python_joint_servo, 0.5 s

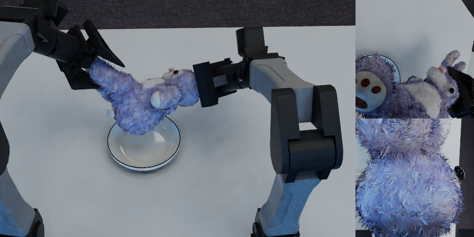R joints 6 87 61 -23 -40 -101, 398 -129 143, 42 69 -59, 65 22 73, 24. L joints -8 86 85 -55 34 -42, 313 87 240, 38 -62 -69, 25 -65 72, 67. Camera -416 -58 913, 67 0 -74, 0 -100 0
right.servo_j([0.106, 1.525, 1.062, -0.409, -0.700, -1.761])
right.gripper.move(0.024)
left.servo_j([-0.131, 1.508, 1.484, -0.961, 0.596, -0.740])
left.gripper.move(0.067)

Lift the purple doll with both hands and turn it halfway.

right.servo_j([0.106, 1.525, 1.062, -0.409, -0.700, -1.762])
right.gripper.move(0.000)
left.servo_j([-0.244, 1.367, 1.335, -0.781, 0.159, -1.064])
